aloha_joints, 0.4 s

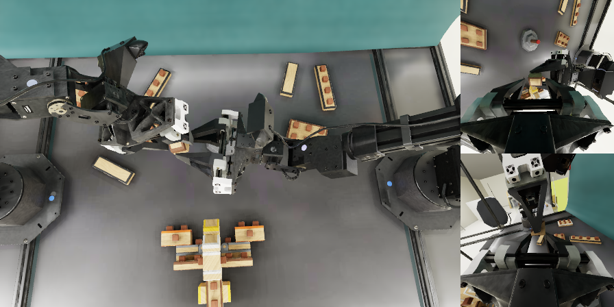R joints -5 14 36 3 -48 11, 55 63 186, 12 99 -2, 97 -13 -22, 30. L joints 12 -12 24 -7 49 -76, 60 80 208, 1 -49 -87, 1 -87 49, 50. Camera -120 -7 704, 29 -2 -96, -3 -100 1
[0.202, -0.209, 0.419, -0.118, 0.860, -1.318, 0.83, -0.091, 0.238, 0.623, 0.049, -0.839, 0.193, 0.50]

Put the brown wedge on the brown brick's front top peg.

[0.202, -0.199, 0.438, -0.118, 0.857, -1.320, 0.83, -0.093, 0.248, 0.630, 0.049, -0.844, 0.199, 0.00]
